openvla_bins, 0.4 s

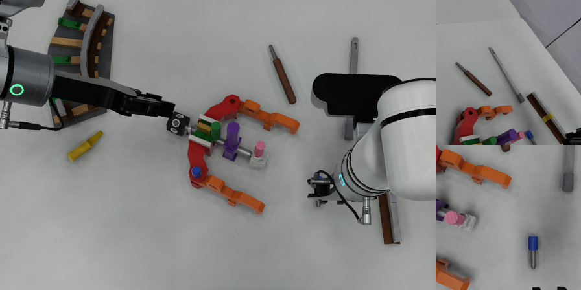R 162 73 704, 1 26 97, 100 3 -2, 18. L -76 -50 616, 79 13 60, 54 33 -77, 28. Camera 790, 0 -35 -93

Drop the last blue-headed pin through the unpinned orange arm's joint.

128 128 151 129 128 128 72 128 128 128 128 128 128 116
